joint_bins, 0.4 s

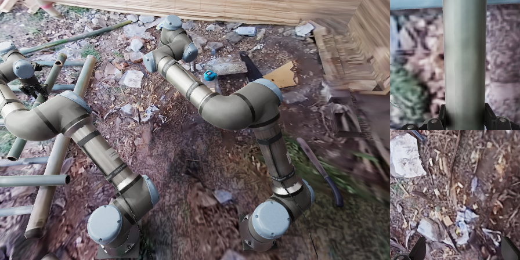R joints -54 -133 -50 -72 100 55, 737 136 245, 10 28 -95, -30 -90 -30, 88. L joints -46 -151 -33 -88 92 44, 698 793 115, -4 0 -100, 0 -100 0, 46. Camera -196 -3 1070, 57 -3 -82, -3 -100 1

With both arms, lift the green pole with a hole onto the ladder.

128 128 128 128 128 128 254 128 128 126 130 128 128 20
